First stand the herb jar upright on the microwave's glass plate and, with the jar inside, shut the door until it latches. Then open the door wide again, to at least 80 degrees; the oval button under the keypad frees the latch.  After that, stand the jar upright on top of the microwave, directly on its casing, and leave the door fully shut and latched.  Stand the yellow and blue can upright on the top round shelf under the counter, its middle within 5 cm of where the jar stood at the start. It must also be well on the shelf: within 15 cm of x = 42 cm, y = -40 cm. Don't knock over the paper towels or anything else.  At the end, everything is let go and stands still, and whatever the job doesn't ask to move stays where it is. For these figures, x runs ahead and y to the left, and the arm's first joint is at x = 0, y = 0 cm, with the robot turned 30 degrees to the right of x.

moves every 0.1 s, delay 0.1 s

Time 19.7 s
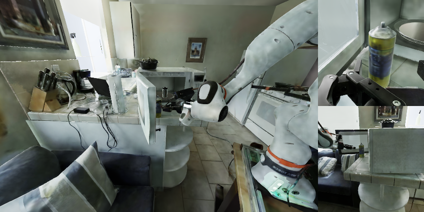C525 R508571407439522576578501563085e630476337

R495503501498502497500
R496502501498502498500
R496502500499501498500
R497502500
R498502501
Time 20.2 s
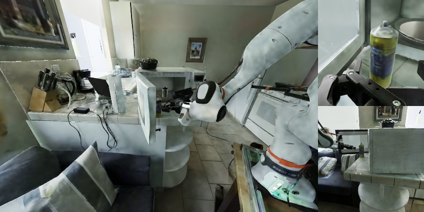C525 R507571407440523576579500562085e628476337

R499502502
R500501502
hold
hold
hold
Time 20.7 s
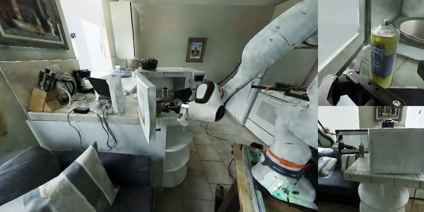C525 R507572408440524576579500562085e627476338

hold
R495502507
R488505515
R481509524
R474512530
R471514531
R471514532
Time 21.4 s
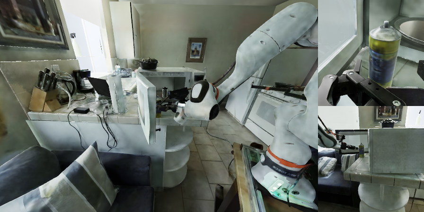C525 R503573414442525577580499560085e622478340

R474512528
R477510524
R481507519
R484505516
R489503511498498502500
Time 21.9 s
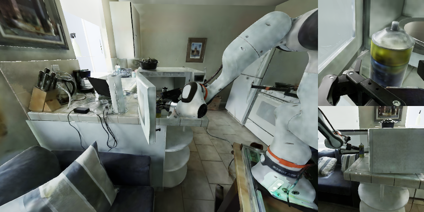C525 R495577423442525578580498560085e612481344

R493502507498498502500
R495500504
R497500503
R498500502
R499501502
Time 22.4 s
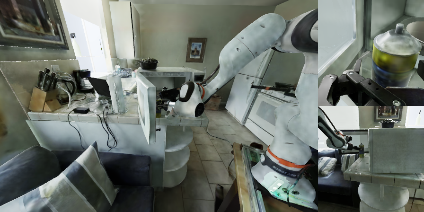C525 R493577425441525577579498561085e610482345

R499501501500500501460
R498500499500500501460
R498500498500500501460
R499499498500500501460
R500499500501500500460
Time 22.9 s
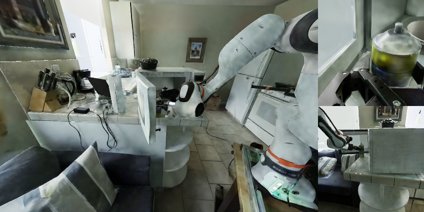C525 R493577425441525576579500561060e610482346

R501499500501500500460
R501499500501500500460
R501499500501500500460
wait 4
R501492501
R501485501
R501481501
R501476500
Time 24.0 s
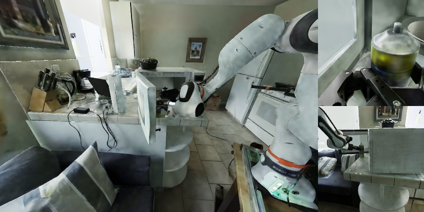C525 R493577425440525576579500562058e610482346

R501479500
R502483500
R502488499
R503491499
R503492499
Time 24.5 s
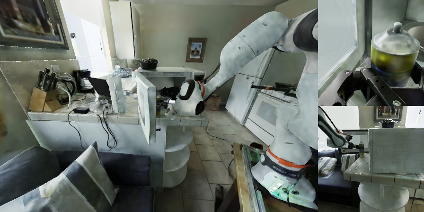C525 R492573425440523576579500562058e612481345

R503493499
R502495500
R502498500
hold
R501502500
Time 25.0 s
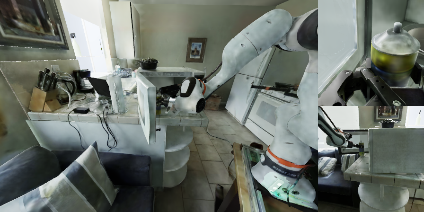C525 R493571425440524576579500562058e613481345

R501502500
R500502500
R500502500
R500502500
R500502500
R500502500
R500502500
R500502500
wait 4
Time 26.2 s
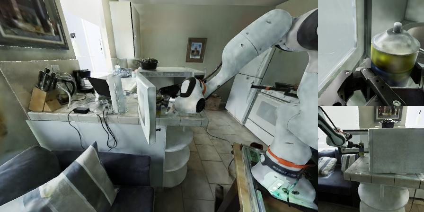C525 R493571425440525576579499562058e614480344

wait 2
R505491492
R510484484
R519480464500500501490
R528477446499500501490
R536490429499501502490
R541503422500502503490
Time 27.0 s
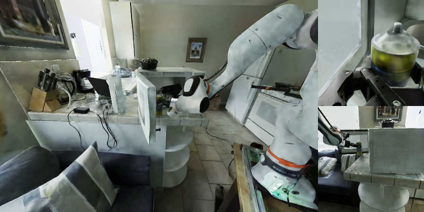C525 R496569416441527576579501561058e618479342

R548527435502504502490
R551547452503506501490
R552562473502508501490
R550569487502508501490
R545573493502508501490
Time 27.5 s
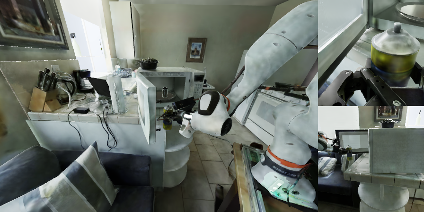C525 R512584395445528579582501557058e623477336

R541576495502508501490
R538577494502508502490
R536578492502508502490
R534580496502508502490
R532581500502508502490
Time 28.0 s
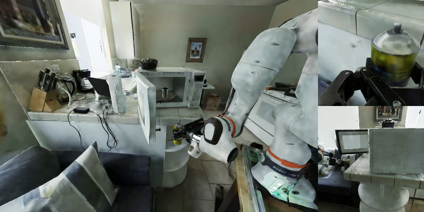C525 R530613393455529584588498548058e605484338

R525579518502509503490
R517577533502511504490
R508569552503512505490
R502563565503513505490
R494549570503510505490
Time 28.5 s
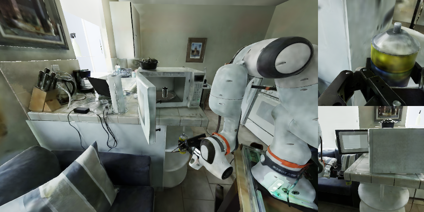C525 R541640402467528590593497536058e581502343

R486537570502506505490
R480525564501502504490
R478517557500500504490
R479516545499499503490
R481518536498499503490
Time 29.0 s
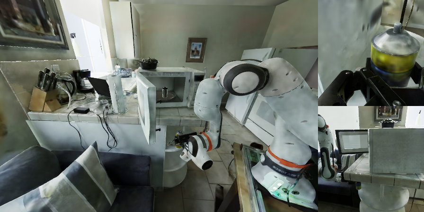C525 R539651427475524594596498527058e572517354

R484519524498498502490
R486520517498497501490
R489516509499497501490
R492512505499497501490
R493508502
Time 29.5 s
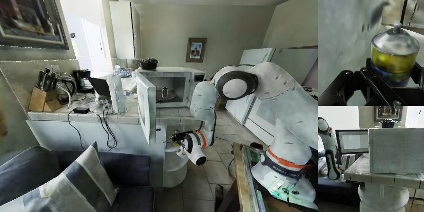C525 R536655435475524594596498526058e571522358

R493505502498498501490
R493504501498498501490
R494503501498498501490
R496503501
R498503501
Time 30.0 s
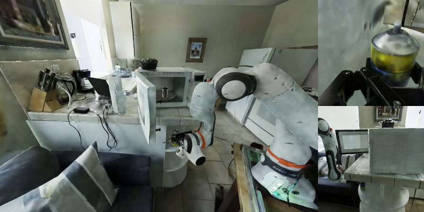C525 R535656435473524593596499528058e571523358

R499502500
R499502499
R499501498
R499501498
hold
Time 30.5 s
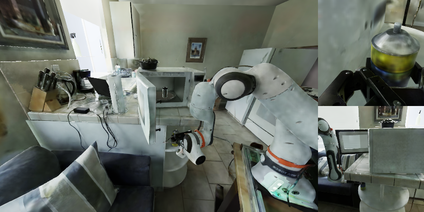C525 R535657435473525593596499528058e571523359

hold
hold
hold
R500500500501500500528
R500499500501500500528
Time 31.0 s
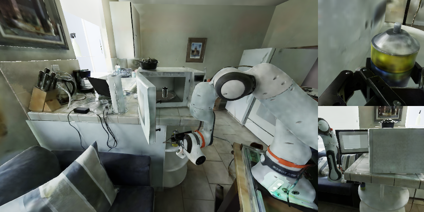C525 R535657435473525593596500528058e571523359

R500499500501500500528
R500499500501500500521
R501500500501500500512
hold
hold
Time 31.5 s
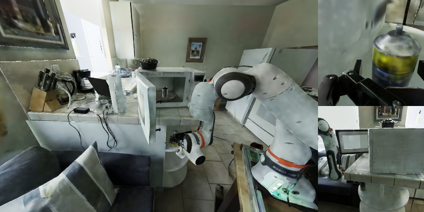C525 R534657435473525593596500528086e571523359

hold
hold
hold
hold
hold
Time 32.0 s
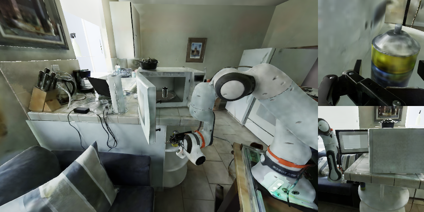C525 R535657435473525593596499528086e571523359

hold
R503498487
R507496475
R514490456499501501500
R520483441498502501500
R519461434494506504492
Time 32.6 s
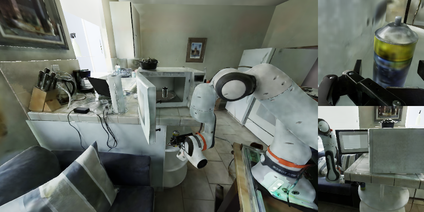C525 R536658429472525593596500528086e571521357

R516441434491510507492
R510418443487514511484
R507404452483517514491
R506399457480518516483
R507398458479517517490
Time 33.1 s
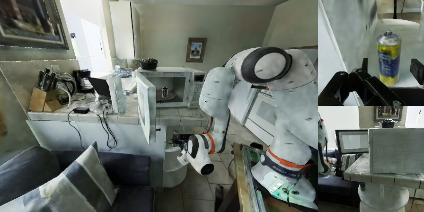C525 R536639407483533593598516513067e582503347

R508400458480515518482
R509403457481514519490
R507406457482513518483
R504408458482512518491
R497410459482511517484
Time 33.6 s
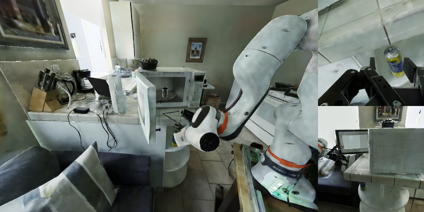C525 R534604393493548587590540485043e614480336

R492411459481510516492
R484412460480509514486
R476412461479508513493
R468413465477507512488
R464414468476508510494
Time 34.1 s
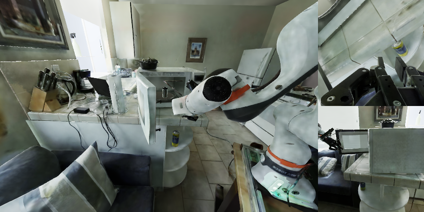C525 R529571380495566575576552460023e640475328

R459417471473508509490
R454419474471509508495
R448421476468509509491
R442422477467509510495
R438423477467510512491
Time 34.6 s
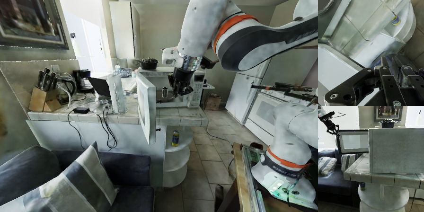C525 R516539370492586550560545434010e641475329

R435423478468511514500
R430434476469514513493
R426444474471516512500
R422470473473519507500
R419491472476521502500
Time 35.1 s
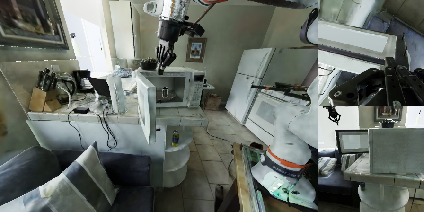C525 R496515361481597517539523411000e625477334

R424520475479519499500
R429539476483516498500
R451549483488511499500
R471548488493507500500
R494531496496506503500
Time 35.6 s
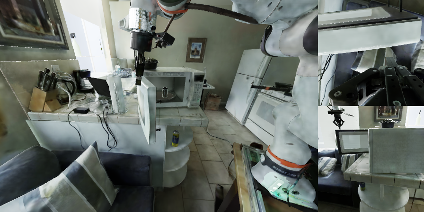C525 R475528355486599499518502402000e602485339

R511516499498507505500
R528502504499509506500
R539495508499510506500
R554492513499515506500
R564493518499519506500
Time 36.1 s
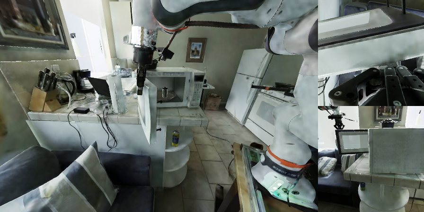C525 R479536356486599500508501400000e607483338

R574495525499525507500
R580497530500530508500
R583498537501534508500
R584500542502535508500
R580501549503536508500
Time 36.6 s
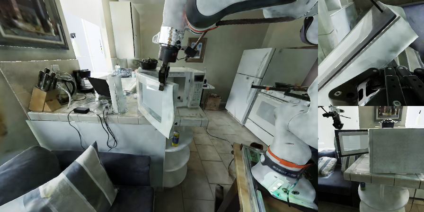C525 R503534367483598505473500404000e630476334

R576501554504536508500
R569501559505536508500
R564500563506536508500
R556499567506535507500
R551499569506535506500
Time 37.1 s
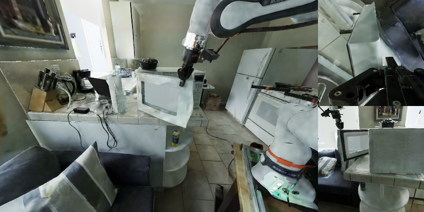C525 R530535389484597516432501427000e649476328

R542499571506533506500
R535498571506532505500
R526498567506529505500
R519498563505527504500
R511497558505522503500
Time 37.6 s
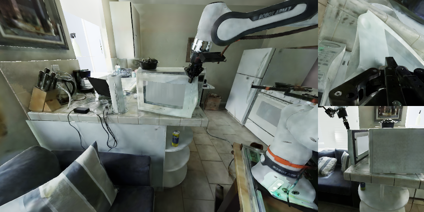C525 R547535414490596527407501462000e651476326

R505495555505519503500
R500494551504514502500
R497494549504511502500
R495493545503508502500
R494493543503505502500
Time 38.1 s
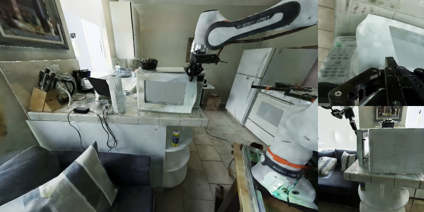C525 R552536430496595531401501484000e645475330

R494493540503503502500
R494493537503501502500
R493493535503500501500
R493493534503499501500
R493493534503498501500
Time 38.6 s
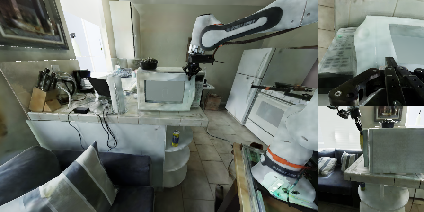C525 R552537440498595531401501490000e640475335

R494493535503497501500
R494493537503497501500
R495493541503497501500
R495493544503497502500
R495493546503497502500
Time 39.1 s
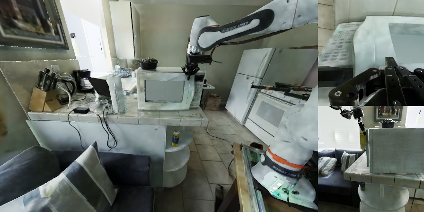C525 R551537445498595531400501490000e637475338

R495493541503497502500
R495493534503497502500
R495492533504497502500
R495492533504497502500
R495492533504497502500
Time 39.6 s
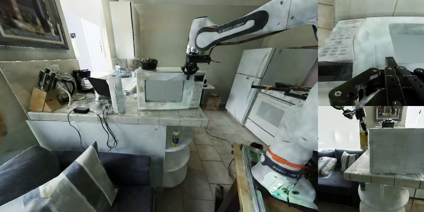C525 R551537448499595530401502490000e635476340

R495492533505497502500
R495492533505497502500
R495492533505497502500
R499494522506497503500
R502497511507497503500
R508501494510497503500
R514505477512497503500
R521516466514499503500
R525524457515499504500
R531542464518500504500
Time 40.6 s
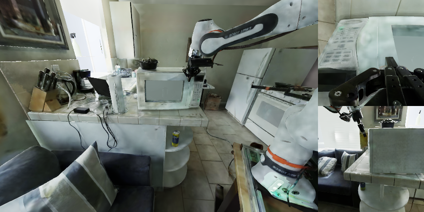C525 R554540444498592538401502490000e641475335

R537558473521501505500
R538567482521502505500
R536569486520501505500
R529559489518501504500
R523549491515500504500
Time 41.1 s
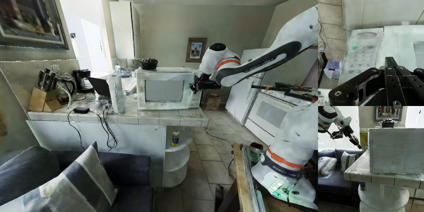C525 R566563438499580560400503494000e649476322

R517537495512500504500
R512530499510499504500
R507525504508499504500
R504524506506498503500
R500524509504498503500
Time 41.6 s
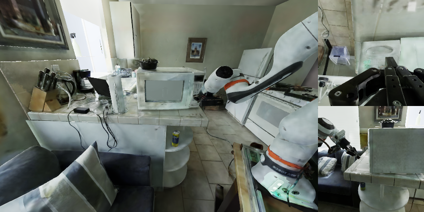C525 R574577438500570572400503498000e643476320

R498523510503498503500
R496522513503498503500
R494520516502497503500
R492520520502497503500
R492521523501497502500
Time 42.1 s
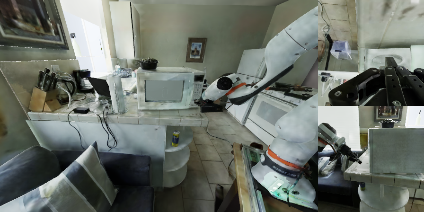C525 R577586442500565576400502498000e638475327

R491519522500498502500
R491518522
R492511516
R493506511
R494502507
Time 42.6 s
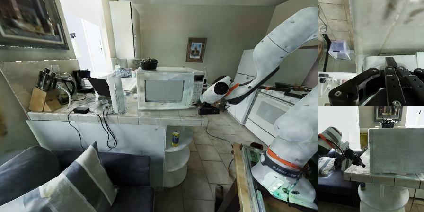C525 R577592448499565576400500498000e634475337

R495499504
R496498503
R497498502
R497499502
R498500501
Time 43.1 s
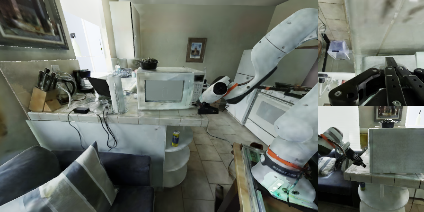C525 R576592449498565576400500497000e634476339

hold
hold
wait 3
R499500502
R498500505
R498500506
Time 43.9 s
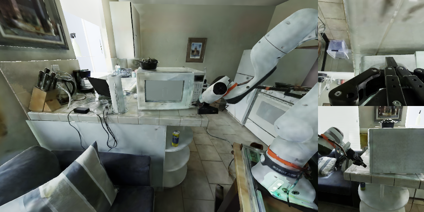C525 R576592450498564576400500497000e634476339

R498500507
R498501508
R498501507
R498501508
R498501509
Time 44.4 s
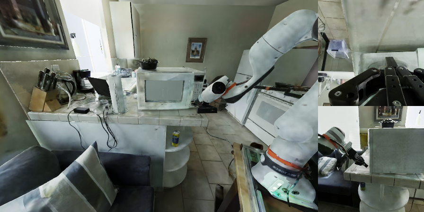C525 R575592453498564577400500497000e633476341

R498501507
R498501508
R498501510
R498500511
R498499514
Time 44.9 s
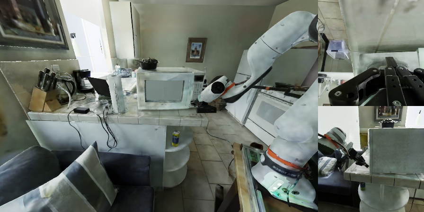C525 R575593454498565576400500497000e633476343

R498499516
R498499515
R498499516
R497497519
R500500500500500500500
